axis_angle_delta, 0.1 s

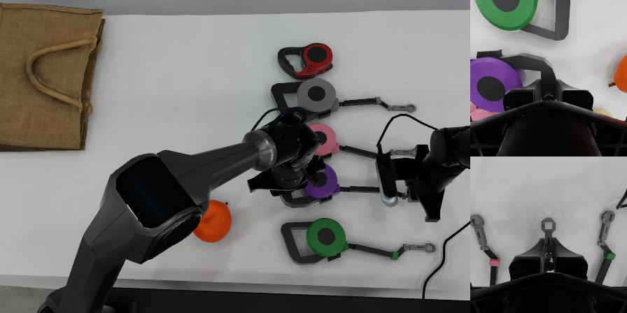R 274 -262 44, -5 0 -100, -100 -2 5, 9. L 276 -6 60, -2 5 -100, -34 94 6, 19. Camera 10 15 864, 38 9 -92, 5 -100 -7

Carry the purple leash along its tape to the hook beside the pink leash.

right position: 0.7 0.0 -1.0; rotation: 0.06 -0.94 -0.34 1.2; gripper: 0.0
left position: 0.1 -1.2 -1.4; rotation: -0.90 -0.28 -0.33 1.6; gripper: 0.0
